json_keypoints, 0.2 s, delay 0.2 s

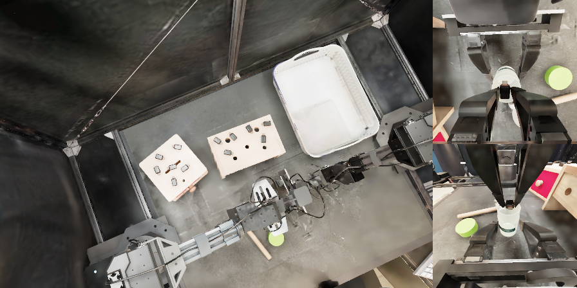R -6 69 38, -2 97 -25, 100 2 0, 46. L -4 77 93, 0 -15 -99, -100 2 0, 14. Camera 77 207 1058, 15 -7 -99, -40 -92 0
{"right": {"points": [-4.0, -47.5, 67.6, -39.1, 68.2, 37.9, 27.0, 69.3, 37.7]}, "left": {"points": [-3.5, 94.0, 211.8, -20.6, 76.9, 93.0, 12.9, 76.1, 93.1]}}

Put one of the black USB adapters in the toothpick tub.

{"right": {"points": [-4.1, -49.0, 66.7, -16.2, 66.6, 35.0, 4.5, 66.9, 34.9]}, "left": {"points": [-5.0, 93.4, 210.8, -27.0, 76.4, 91.9, 18.3, 75.2, 92.3]}}
